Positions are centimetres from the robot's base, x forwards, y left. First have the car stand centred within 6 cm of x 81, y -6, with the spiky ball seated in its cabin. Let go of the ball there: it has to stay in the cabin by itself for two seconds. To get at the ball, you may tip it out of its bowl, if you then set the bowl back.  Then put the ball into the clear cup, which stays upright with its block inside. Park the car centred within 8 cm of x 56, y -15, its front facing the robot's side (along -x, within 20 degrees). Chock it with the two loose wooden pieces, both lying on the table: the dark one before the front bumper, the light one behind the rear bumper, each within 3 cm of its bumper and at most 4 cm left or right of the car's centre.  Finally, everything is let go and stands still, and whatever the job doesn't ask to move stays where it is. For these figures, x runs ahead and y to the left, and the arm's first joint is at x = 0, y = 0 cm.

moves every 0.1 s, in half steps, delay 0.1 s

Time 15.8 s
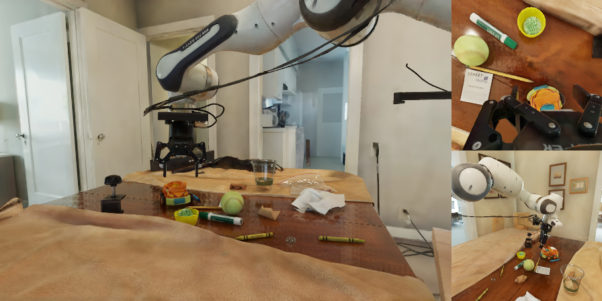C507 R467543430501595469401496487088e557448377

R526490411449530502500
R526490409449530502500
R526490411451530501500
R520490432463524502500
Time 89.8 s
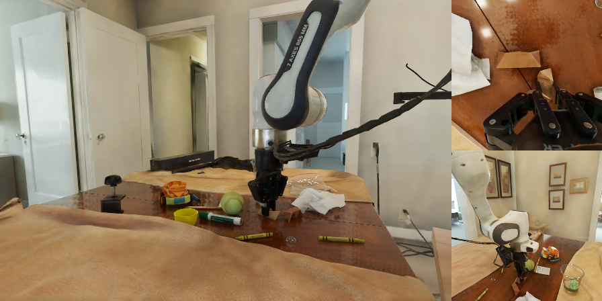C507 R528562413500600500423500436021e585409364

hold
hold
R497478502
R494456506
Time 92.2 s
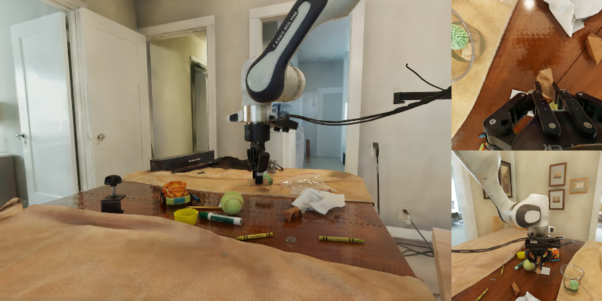C507 R524546436502600501524501403021e590410369

R476518544495442503490
R476520544496442505490
R477530539496442505490
R480538532496442505490
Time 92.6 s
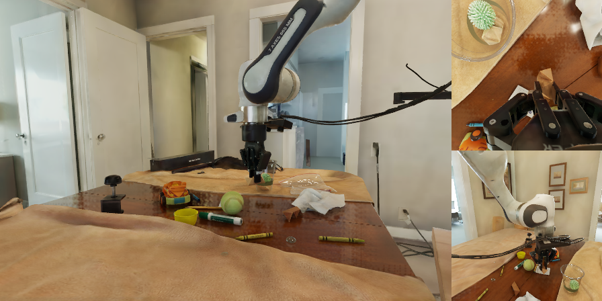C507 R523546442503600501550500413021e590413374

R483550518496456505490
R485558510496472505490
R484558505497482507490
R482546505498488508490
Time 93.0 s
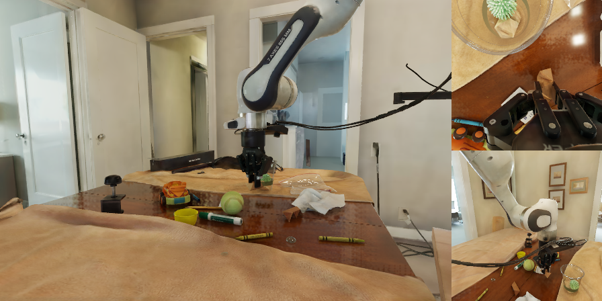C507 R523552444504600500565498424021e589416378

R481540508499490510490
R482534509501492509490
R482532509501494509490
R482528509501496509490
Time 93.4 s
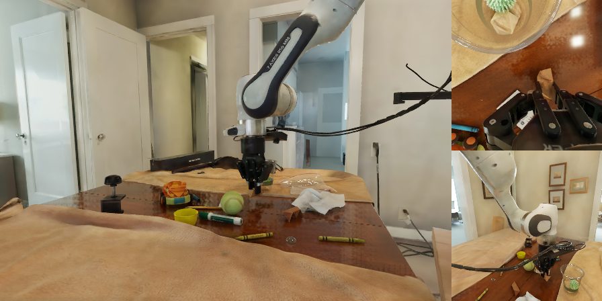C507 R523557444505600499567496426021e588419380

R483530511501496509490
R483530511501496509490
R483534511501496509490
R483530511501496509490
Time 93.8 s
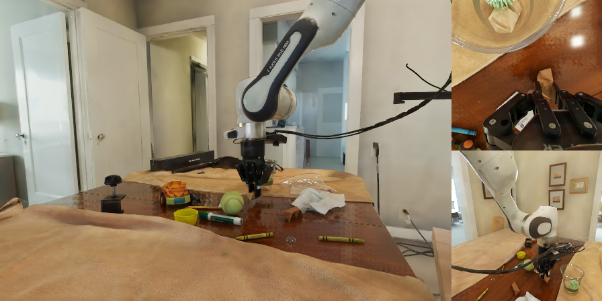C507 R523559444505600499568496427021e588420381

R483524511502496511490
R484518513502498511490
R484516513503498508490
R486514512503498508490
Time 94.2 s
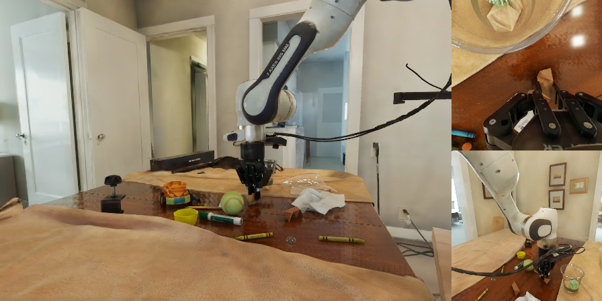C507 R523560444504600499568496427022e587421382

R485514510503496508490
R488514508500496507490
R493510504
R495506503
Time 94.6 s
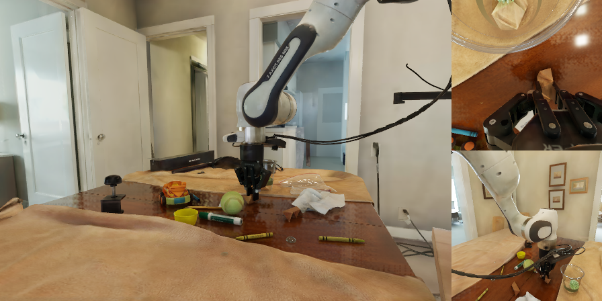C507 R521561445502600500568499427022e587422383

R496500501
R496498498
R497498495
R497498495
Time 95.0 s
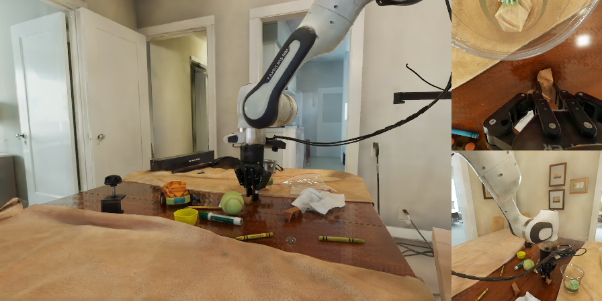C507 R521562446501600500569499428022e587423384

R498498497
R499498496
hold
hold
hold
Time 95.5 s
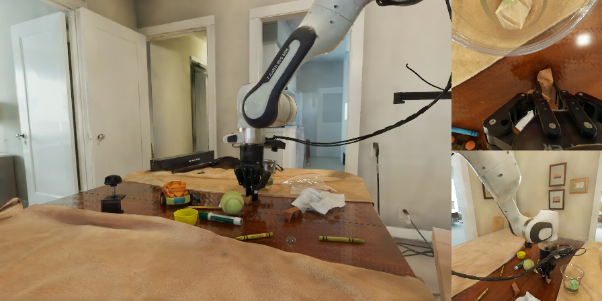C507 R521562445500600500569500428022e588423384

hold
R502500499500502500514
R502500499502502499513
R502500499502500499513
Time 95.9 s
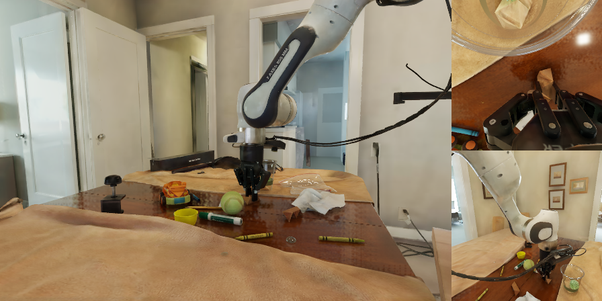C507 R520562445500600499569499428025e588423384

R502500499502500499506
hold
hold
hold
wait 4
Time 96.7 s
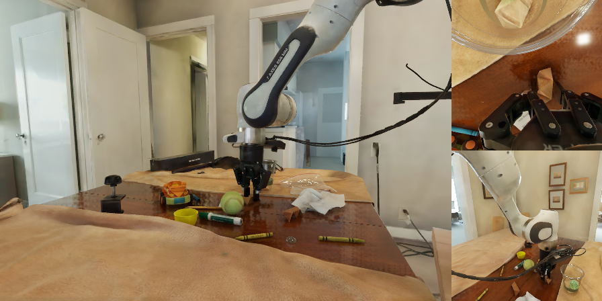C507 R520562445500600499569499428035e588423384

R503470501
R504440502
R487416502502488499500
R471402495499474498500
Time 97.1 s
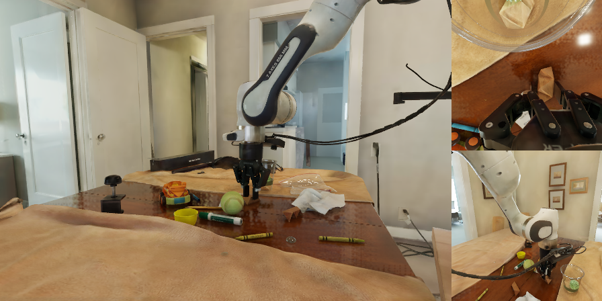C507 R519558446500600502570501428035e588421382

R448406491496458498500
R432416492496450498500
R421432497494446499500
R417448501493446497500
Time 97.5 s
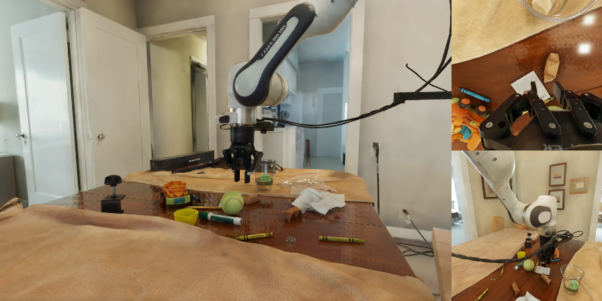C507 R511546445499600503582502442035e588418379

R438468504493458497500
R432478509495458496540
R424486512495454496540
R440492511495466496540
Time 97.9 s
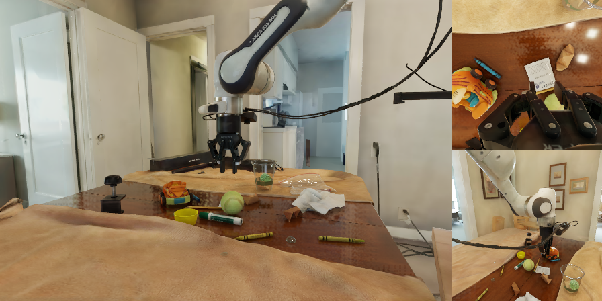C507 R501539444499600502593501462042e586419378

R430492510494464499540
R422492513494458499532
R411492513493452497523
R401494512495448496514
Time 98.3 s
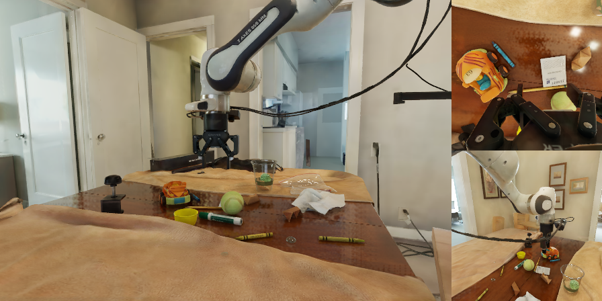C507 R491537444499600502598501481079e581423381

R396500513495448496505
R399504514494448499500
R427508517494462499500
R438508519494468499500
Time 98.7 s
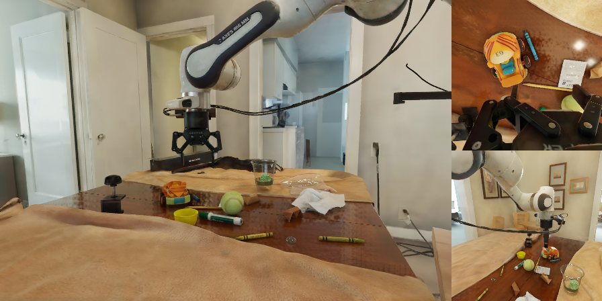C507 R477536443500600503600500507088e574431383

R447506521493470497500
R450504518493472497500
R454502513494476499500
R461502514494480499500
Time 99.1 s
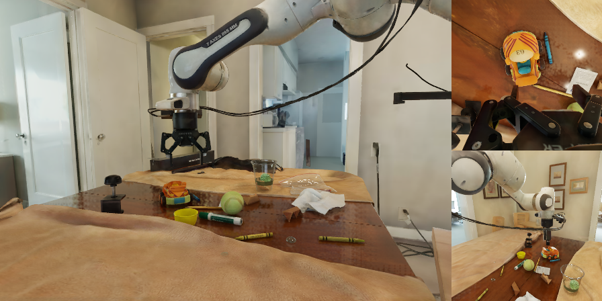C507 R469536444500600503598500521088e569438384

R470502512494482499500
R475500514493484497500
R480500513493486497500
R482500512494488499500
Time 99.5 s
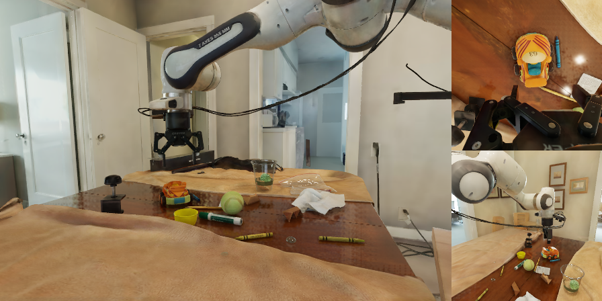C507 R464536445500600503596500530088e565443383

R482502509494488499500
R487502509494490499500
R494502509493492497500
R498504508493494497500
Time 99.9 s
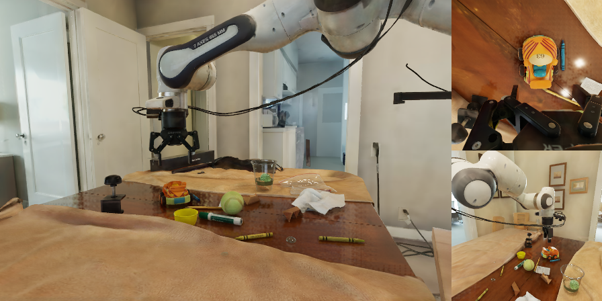C507 R460535445499600503594500534088e563447383

R504504509493496497500
R505504508494498499500
R505504508494498499500
R507504507494498499500
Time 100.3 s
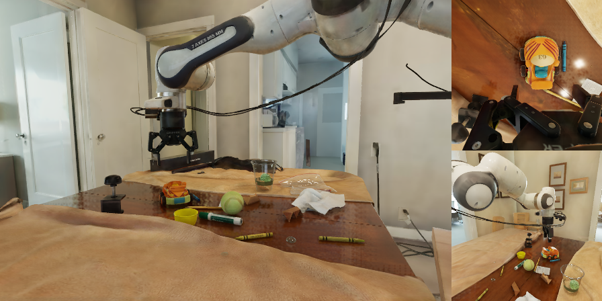C507 R460536445500600502593499536088e562449383

R505502508
R504502507
R501500504
hold
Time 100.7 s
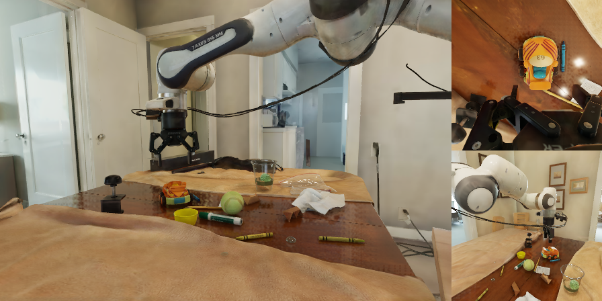C507 R460536446500600501593500536088e562450384

hold
hold
hold
hold
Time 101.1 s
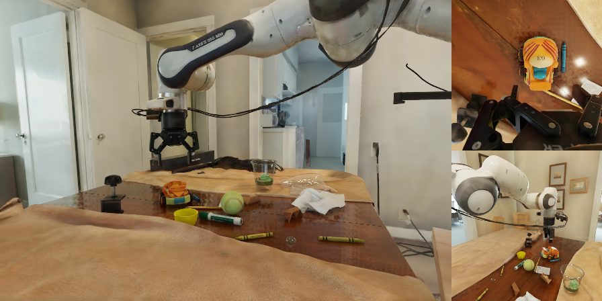C507 R460536446500600500593500536088e561451384

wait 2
R503516501
R504532502502502499500
R506556501
R504570502
R501560504
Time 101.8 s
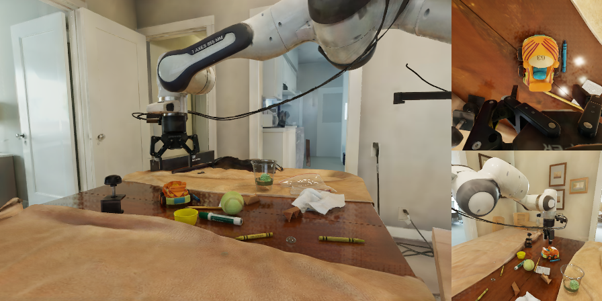C507 R461540445501600499593499536088e561453384

R499556506
R499546506504504502500
R499540506504504502500
R497536507504504502500
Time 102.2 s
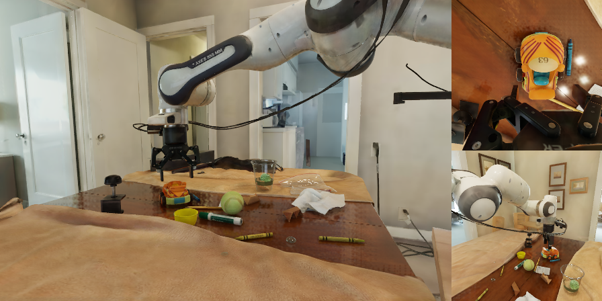C507 R462548445502600498593499537088e561456385

R495532508505504504500
R495528508505504504500
R495526508505504504500
R494526506505504504500
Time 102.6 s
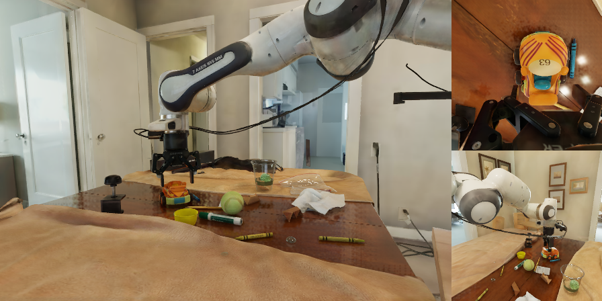C507 R462552445501600498593499536088e560458386

R494526506505504504500
R497522507507504503500
R497516507506504501500
R497510507506504501500
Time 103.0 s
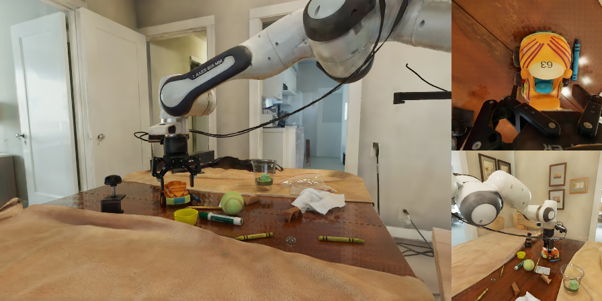C507 R462555445501600498593500536088e560459386

R496506505506504501500
R494506506507504503500
R494506506507504503500
R498504504
